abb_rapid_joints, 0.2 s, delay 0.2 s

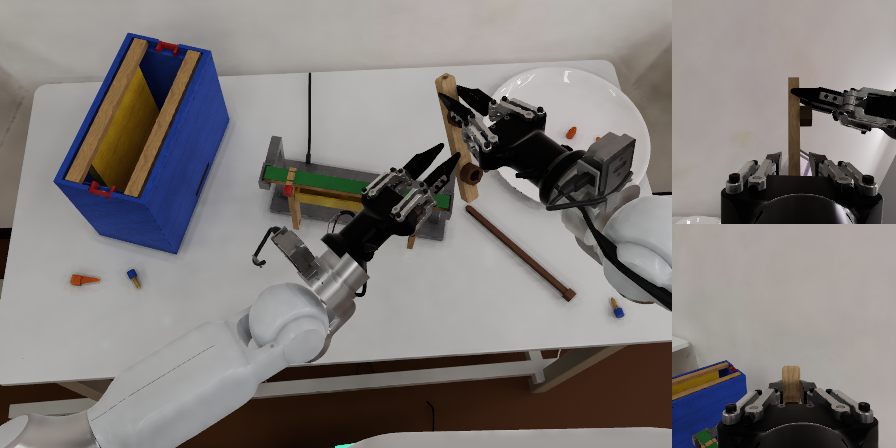R joints 41 15 -85 122 91 -2 14, 560 -121 438, 79 54 -27, 57 -82 0, 20. L joints 33 -59 32 -105 -66 -16 -4, 517 -121 368, 65 -73 22, -71 -48 51, 34. Camera 108 26 1081, 40 -1 -91, -2 -100 0
T_ROB_R: MoveAbsJ [41.3,15.2,-84.6,122.4,90.9,-1.6,13.8], vmax, fine, tool0;
T_ROB_R: g_MoveTo 20.1;
T_ROB_L: MoveAbsJ [33.1,-59.3,31.8,-105.3,-66.5,-15.8,-3.6], vmax, fine, tool0;
T_ROB_L: g_MoveTo 33.5;

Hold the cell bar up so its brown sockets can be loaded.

T_ROB_R: g_MoveTo 0.0;
T_ROB_L: MoveAbsJ [31.8,-61.3,31.8,-103.6,-66.7,-15.0,-4.0], vmax, fine, tool0;
T_ROB_L: g_MoveTo 32.5;
